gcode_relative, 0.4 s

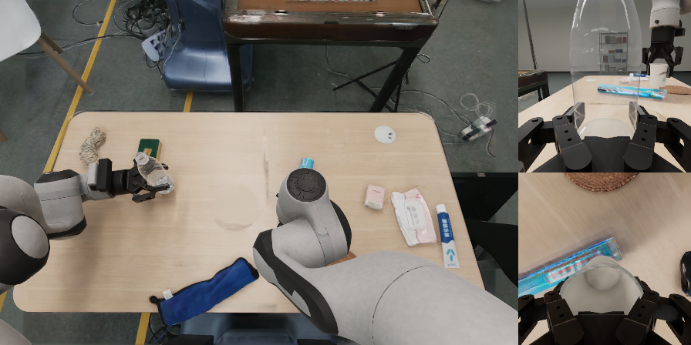R 422 -87 108, 2 0 -100, -79 61 -1, 66. L 553 289 116, 18 -98 0, -98 -18 -2, 54. Camera 236 -10 891, 40 1 -91, 4 -100 0

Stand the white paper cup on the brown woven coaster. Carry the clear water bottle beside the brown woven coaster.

T1 G91 G1 X-26.1 Y-37.7 Z7.8 A0.3 B0.2 C7.7 S66.0
T2 G91 G1 X-7.2 Y-46.0 Z12.5 A0.0 B0.1 C-2.1 S53.7
